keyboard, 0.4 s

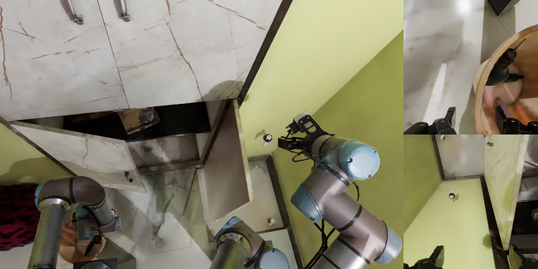R 375 787 308, 0 87 49, -100 3 -7, 87. L -483 1901 148, -6 99 -10, -47 -12 -87, 57. Camera 1999, 10 93 36, 99 -10 0

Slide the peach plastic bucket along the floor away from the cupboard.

L> f7 x1
